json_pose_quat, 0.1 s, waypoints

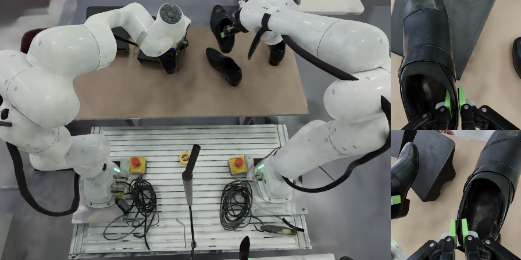R 542 -166 236, 33 54 -78, 51 -79 -33, 5. L 492 66 178, 39 4 -92, 24 -97 6, 7. Camera -250 -1 986, 40 -3 -92, -2 -100 2
{"right": {"position": [0.542, -0.166, 0.236], "rotation": [0.237, -0.917, -0.218, -0.234], "gripper": 0.005}, "left": {"position": [0.492, 0.066, 0.178], "rotation": [0.004, 0.972, 0.123, 0.202], "gripper": 0.007}}

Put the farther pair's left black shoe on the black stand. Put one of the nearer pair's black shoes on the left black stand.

{"right": {"position": [0.549, -0.109, 0.233], "rotation": [0.222, -0.922, -0.177, -0.262], "gripper": 0.000}, "left": {"position": [0.518, 0.120, 0.181], "rotation": [0.013, 0.971, 0.088, 0.220], "gripper": 0.000}}
